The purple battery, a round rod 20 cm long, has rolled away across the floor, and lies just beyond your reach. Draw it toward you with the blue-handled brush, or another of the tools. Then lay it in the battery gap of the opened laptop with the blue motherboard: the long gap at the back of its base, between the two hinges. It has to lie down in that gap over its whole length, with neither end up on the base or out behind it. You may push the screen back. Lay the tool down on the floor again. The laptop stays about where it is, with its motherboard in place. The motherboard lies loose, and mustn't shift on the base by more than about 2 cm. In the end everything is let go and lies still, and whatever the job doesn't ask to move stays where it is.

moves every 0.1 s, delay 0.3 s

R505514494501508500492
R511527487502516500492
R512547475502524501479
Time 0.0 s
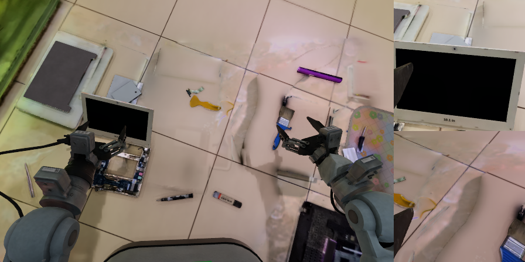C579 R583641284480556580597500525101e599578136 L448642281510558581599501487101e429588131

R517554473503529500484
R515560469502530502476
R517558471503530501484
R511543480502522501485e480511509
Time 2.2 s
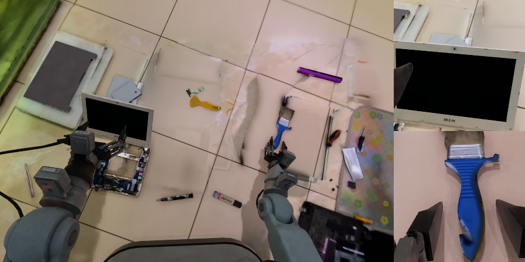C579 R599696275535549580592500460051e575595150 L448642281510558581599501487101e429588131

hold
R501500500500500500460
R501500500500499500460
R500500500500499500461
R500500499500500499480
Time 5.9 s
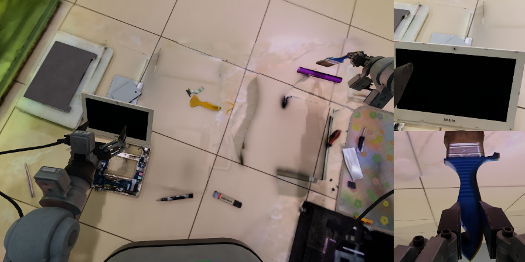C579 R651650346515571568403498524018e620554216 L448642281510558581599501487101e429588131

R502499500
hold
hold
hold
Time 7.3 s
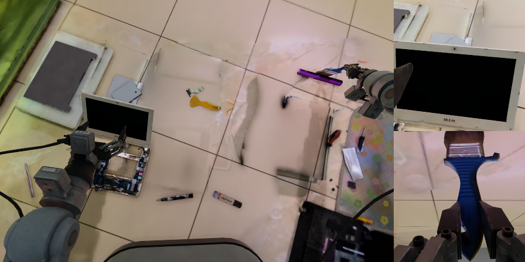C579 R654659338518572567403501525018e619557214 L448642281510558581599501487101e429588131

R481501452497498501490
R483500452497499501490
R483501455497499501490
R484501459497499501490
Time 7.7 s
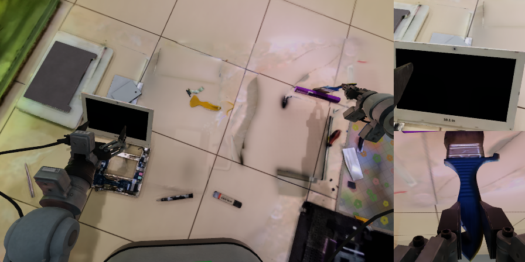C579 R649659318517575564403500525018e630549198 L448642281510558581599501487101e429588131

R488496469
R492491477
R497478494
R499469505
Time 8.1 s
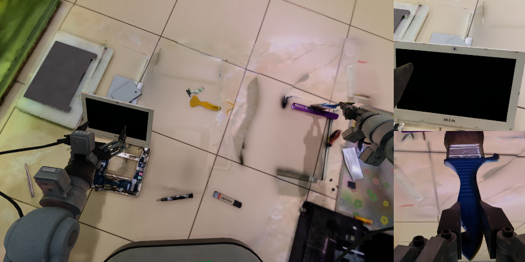C579 R643659301516577562403500524018e636541188 L448642281510558581599501487101e429588131

R500476509
R499490505
hold
hold
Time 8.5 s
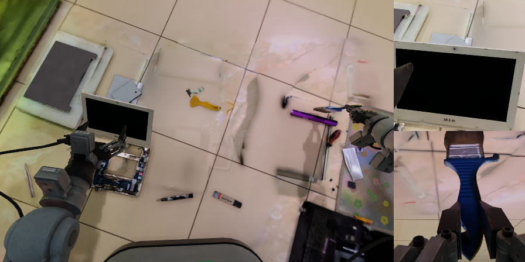C579 R643651299515578561403501524018e638534185 L448642281510558581599501487101e429588131

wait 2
R493502496504510509490
R485503492507519518490
R478506487508525523490
R476505487510529527490
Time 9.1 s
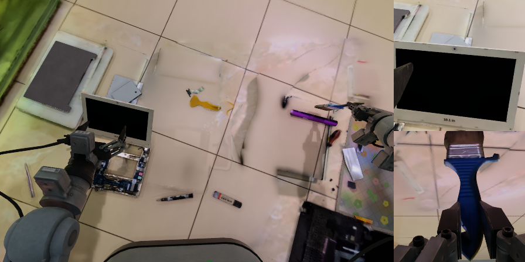C579 R642649299515577562404497527018e638533184 L448642281510558581599501487101e429588131

R472506486511529528490
R472507486510530528490
R469509486510528530490
R468509486511527531490
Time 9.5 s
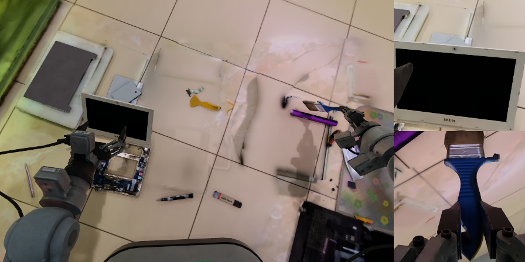C579 R634651295514572568430459558018e638534181 L448642281510558581599501487101e429588131

R470511484510527531490
R469512484510526532490
R470514485510527532490
R472516485510527532490e484538471
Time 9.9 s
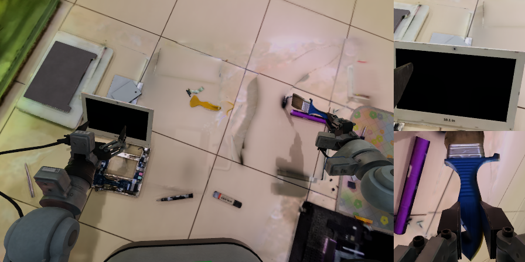C579 R622655289513567573485428568018e637540177 L448642281510558581599501487101e429588131

R472518486510526532490e479542467
R476521485510526533490
R478527486510525534490
R479532485509524535490
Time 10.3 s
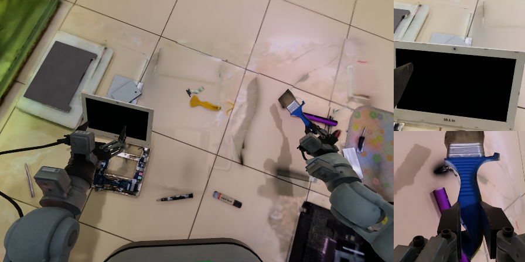C579 R609661284513561578546427549018e632552168 L448642281510558581599501487101e429588131

R481536485509524535490
R483537486509524534490
R486539487507521530490
R490540489506518525490
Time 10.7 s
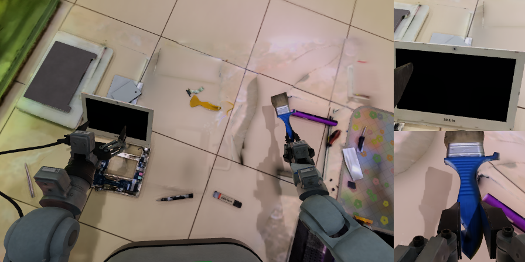C579 R597671279511554583590459514018e619569157 L448642281510558581599501487101e429588131

R497539494503510513490e463527499
R502537497500503502490e472521508
R507526500
R504518500
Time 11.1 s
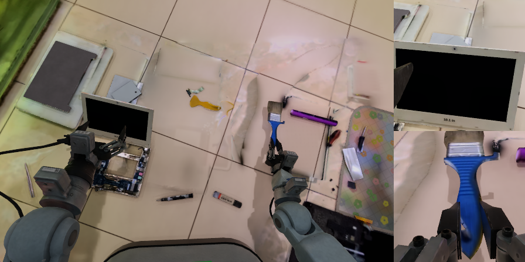C579 R589687275513549586599499486018e602583152 L448642281510558581599501487101e429588131

R501509500
R500503499
hold
hold
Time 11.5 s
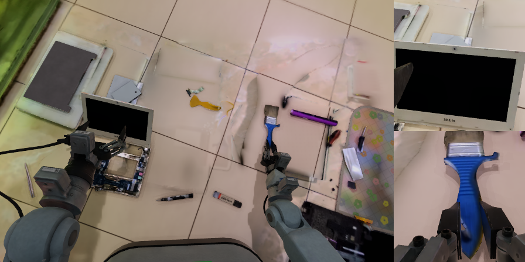C579 R590696275514550586599500484018e596588155 L448642281510558581599501487101e429588131

R500500500500500500533
R500500500500500500533
R500500500500500500528 Le485497502
R500500500500500500510 Le480496503
R500483500496500501500 L491500497
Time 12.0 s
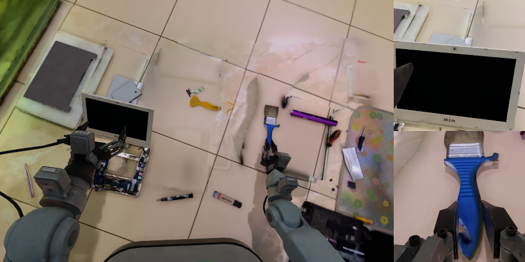C579 R590696275514550586599500484031e595588155 L448642281510558581599501487101e429588131

R500466500491500501500 L480500494
R506455513488509506500 L462500490
R508456523484519511500 L456500488e469481490
R512462534484525513500 L451501487e469479490
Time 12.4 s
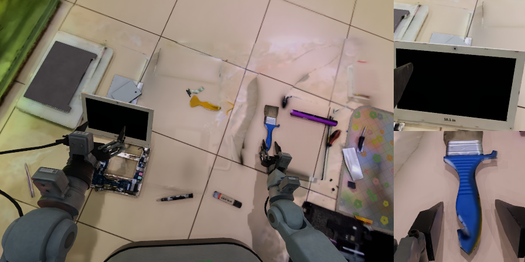C579 R591694273515555582599499483050e598587154 L446642280511557581599501487101e424586131

R518468541485529513500 L453502487
R518477538491533512500 L452502487
R518483534496535510500e449531544 L452501487
R514494522500537507500 L451501487
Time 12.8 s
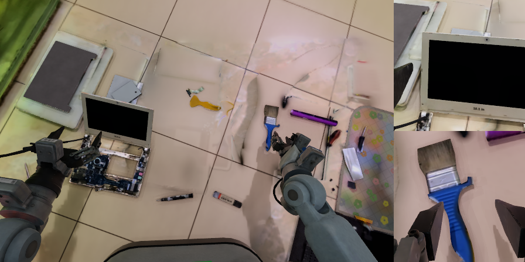C579 R597681280526577558588505453050e599586157 L430642276511557581599501486101e415580127

R513495519505539504500 L452501488
R509500515506539503500 L452501488
R510500515506539503500 L452501488
R510500514506538503505e478496553 L452501489
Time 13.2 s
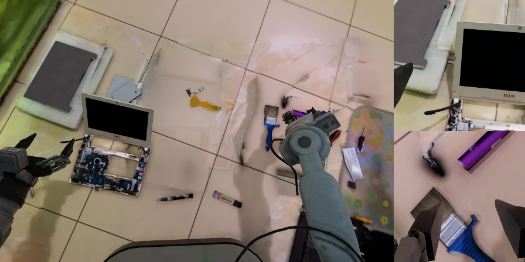C579 R604675292542583537551513415050e580597174 L412642271511557581599501486101e408573123

R510501514505537503505e487490556 L453500489
R508501511503526501509 L464500492
R503501508502516501507 L474500496
R502503500500508501500 L488499500
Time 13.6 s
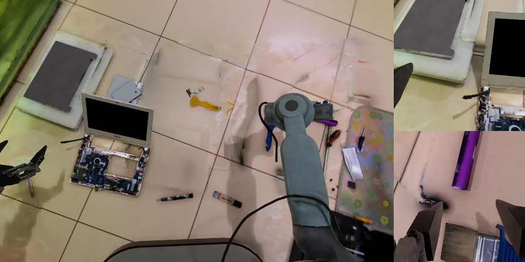C579 R608674297555582517496523403052e566599193 L394642267511557581599501486101e403568122

Re506498505 L493498502
Re507499501 L498498503
R502499501 L497498504
L497498504
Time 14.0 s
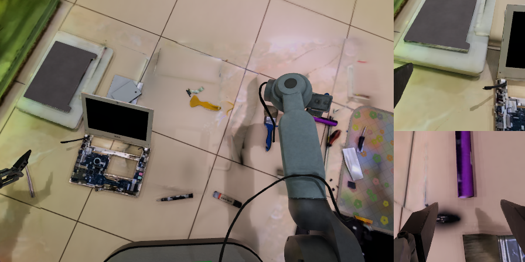C579 R610674300556582508476525406060e564596204 L386642264510558581599501487101e401566122

L499499502
hold
hold
hold
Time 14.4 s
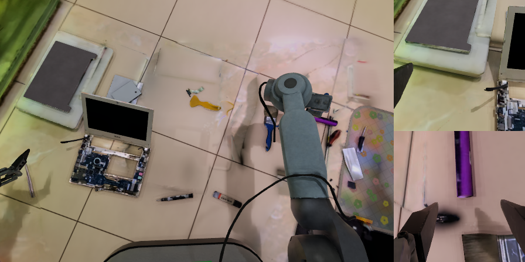C579 R610674300556582508476525406060e565596205 L385642265510558581599501487101e400566122

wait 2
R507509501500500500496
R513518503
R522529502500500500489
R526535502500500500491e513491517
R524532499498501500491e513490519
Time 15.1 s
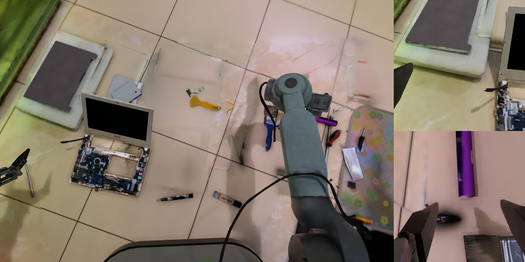C579 R612676301556582508476526406058e566595206 L385642265510558581599501487101e400566122

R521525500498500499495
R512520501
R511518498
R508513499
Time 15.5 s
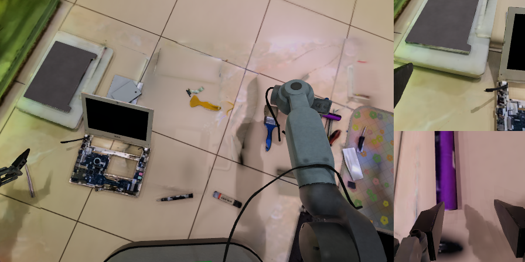C579 R621688302556582508476526407047e570592212 L386642265510558581599501487101e400566122

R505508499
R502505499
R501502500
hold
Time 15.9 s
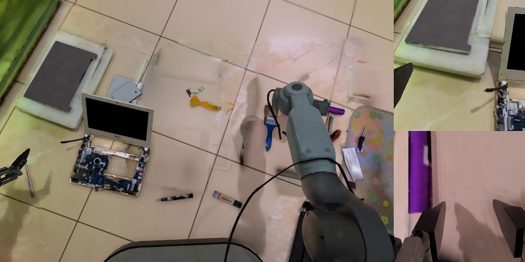C579 R625694303556582508476526406046e570590217 L386642265510558581599501487101e400566122

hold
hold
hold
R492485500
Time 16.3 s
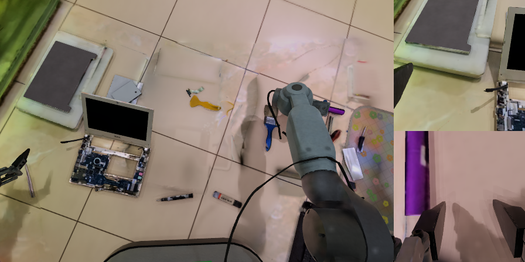C579 R625695302556582508476525406046e570589217 L386642265510558581599501487101e400566122

R484471500
R500475521508497500500
R519486538514495501500
R529505526509498500493
R526519516504500500493
R514522506500500501495
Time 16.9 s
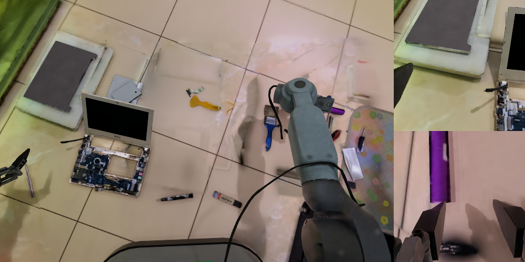C579 R624687308555582515478531408046e571591214 L386642265510558581599501487101e400566122

R511518498
R505513498
R503509498
R502504498
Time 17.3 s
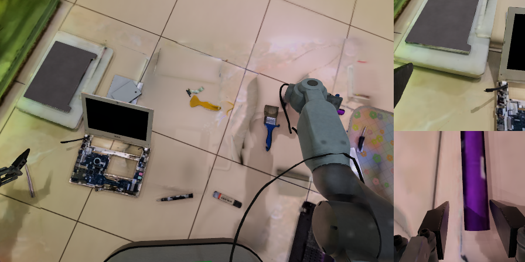C579 R633692315555581521479538410039e573586222 L386642265510558581599501487101e400566122

R501502498
hold
hold
hold
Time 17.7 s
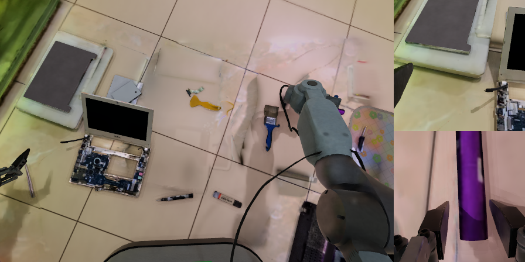C579 R635694315555581521479537410039e573583227 L386642265510558581599501487101e400566122

hold
R499499501500500500461
R499499501500500500461
R500500501500500500474
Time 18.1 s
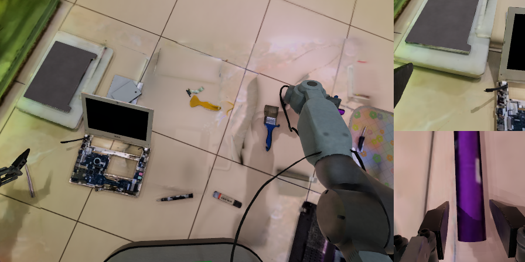C579 R635695314555581520479537409039e573582227 L386642265510558581599501487101e400566122

R500500501500500500476
R500500500500500500476
R500500500500500500476
R497488500
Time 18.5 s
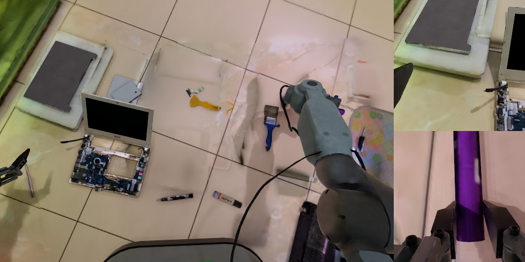C579 R635695315555581520479537409025e573582227 L386642265510558581599501487101e400566122

R494475500
R487459504501497499490
R482450505501495499490
R464456495499480498490
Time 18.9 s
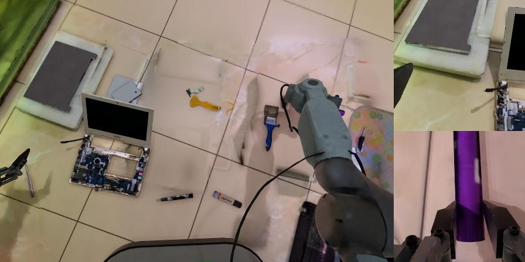C579 R633693313554582518478535409025e574585223 L386642265510558581599501487101e400566122

R449465485495465497490
R439474474493461497490e530511432
R437472476494462497490e531501444
R436474476494461497490
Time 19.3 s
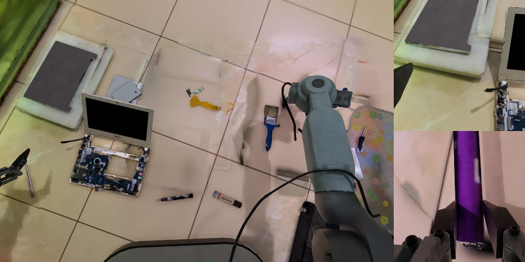C579 R622677311551582526497531405025e577593204 L386642265510558581599501487101e400566122

R433477474493461498490
R436478474494462496490
R436479475497462494490
R435482474498461493490
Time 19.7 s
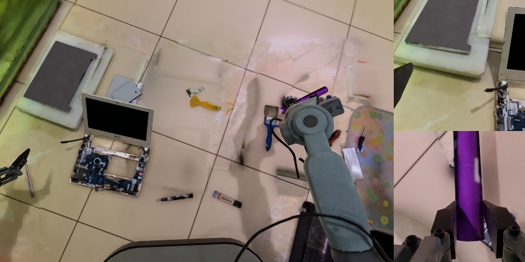C579 R596668300534585540550520416025e588594182 L386642265510558581599501487101e400566122

R435484473498460492490
R434484474498460492490
R434486473497461492490
R434487475498461493490e525479529
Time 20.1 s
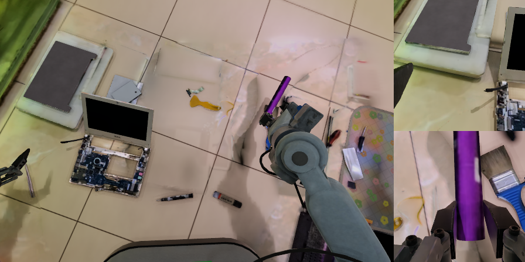C579 R570660290516585549589509455025e600588174 L386642265510558581599501487101e400566122

R434489477499461493490e525476543
R435493477501464493490
R432495476503467495490
R432499474503469496490e499482557
